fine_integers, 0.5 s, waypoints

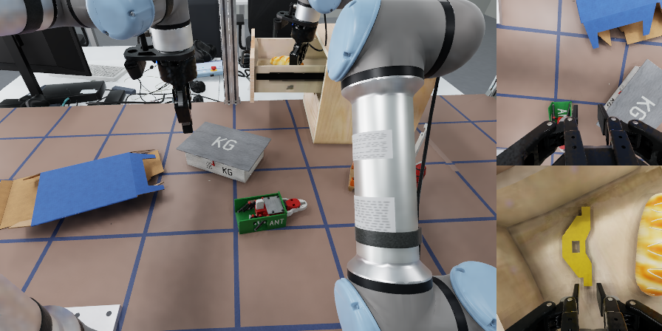R 796 -224 233, 6 10 -99, 88 -47 0, 26. L 409 98 279, 0 0 -100, 100 9 0, 30. Camera -168 -14 644, 76 -4 -65, -5 -100 -1
79596,-22446,23271,-26394,-15832,-1595,2605,40886,9810,27943,-21130,-23234,35,2958

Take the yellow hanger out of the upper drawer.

79560,-22334,22122,-26375,-15818,-1674,17,40923,9896,28018,-21100,-23259,31,3040
